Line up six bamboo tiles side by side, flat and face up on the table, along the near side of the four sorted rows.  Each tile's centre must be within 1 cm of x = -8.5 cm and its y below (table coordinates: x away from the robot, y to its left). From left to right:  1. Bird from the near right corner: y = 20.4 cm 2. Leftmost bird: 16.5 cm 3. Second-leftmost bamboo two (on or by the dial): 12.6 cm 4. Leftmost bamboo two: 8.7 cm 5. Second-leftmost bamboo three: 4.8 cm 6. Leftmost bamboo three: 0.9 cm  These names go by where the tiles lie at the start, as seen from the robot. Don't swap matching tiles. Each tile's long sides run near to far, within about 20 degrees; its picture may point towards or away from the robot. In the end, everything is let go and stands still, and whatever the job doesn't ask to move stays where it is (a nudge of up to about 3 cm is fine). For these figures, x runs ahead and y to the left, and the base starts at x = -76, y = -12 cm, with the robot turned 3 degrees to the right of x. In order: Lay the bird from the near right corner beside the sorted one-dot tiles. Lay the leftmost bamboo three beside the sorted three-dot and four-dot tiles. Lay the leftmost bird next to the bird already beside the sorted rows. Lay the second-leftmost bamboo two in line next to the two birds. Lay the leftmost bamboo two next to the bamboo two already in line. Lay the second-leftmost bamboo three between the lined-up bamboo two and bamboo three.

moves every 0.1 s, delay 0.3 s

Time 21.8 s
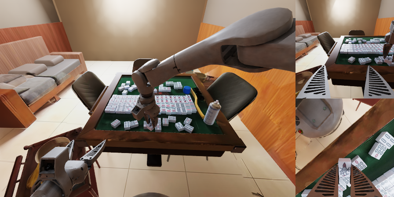C536 R511636369512598514426500567034e570521319 L444610323497538593600502502118e448556161 E500536

B515491519
B515491519
B515491520
B514492519
B514492519
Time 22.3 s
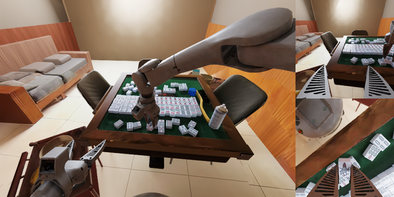C536 R507640370512598514426500567034e566524320 L440614324497538593600502502118e444559162 E500536

B514492519
B514491520
B514491520
B514491520
B514491520
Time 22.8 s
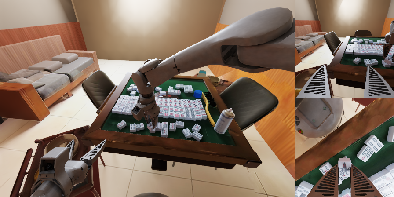C536 R506638371512598514426500567034e565522322 L438611325497538593600502502118e443557164 E500536

B514491519
B514491519
B514491519
B514491519
B514491520
